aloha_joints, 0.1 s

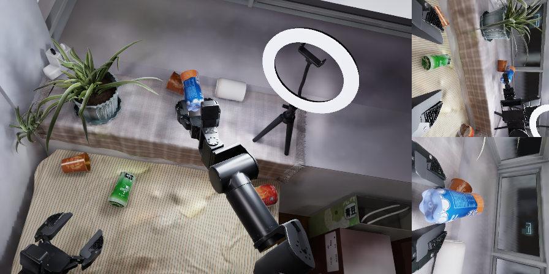R joints -59 -9 59 -52 -54 12 -18, 765 -1 271, 90 29 -33, 30 -95 0, 66. L joints 54 23 18 -149 24 22 -11, 330 228 267, 87 -32 -38, -35 -94 0, 82. Camera 167 24 1144, 47 -8 -88, 11 -98 15
[0.947, 0.408, 0.318, -2.608, 0.414, 0.390, -0.189, 1.00, -1.030, -0.158, 1.029, -0.900, -0.946, 0.206, -0.307, 0.80]

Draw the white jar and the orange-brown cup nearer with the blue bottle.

[0.947, 0.408, 0.318, -2.608, 0.414, 0.390, -0.189, 1.00, -0.985, -0.214, 1.033, -1.045, -0.961, 0.237, -0.372, 0.72]
